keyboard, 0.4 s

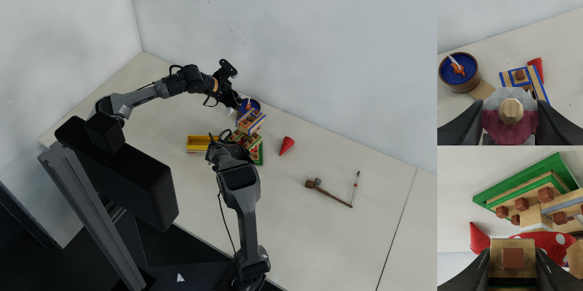R 88 1077 794, 47 71 52, -74 0 67, 31. L 49 855 862, 59 71 38, 54 1 -84, 40. Camera 1176, -1 79 61, 100 1 0

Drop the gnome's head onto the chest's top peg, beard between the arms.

R> a11 w4 e8 x6 L> x40
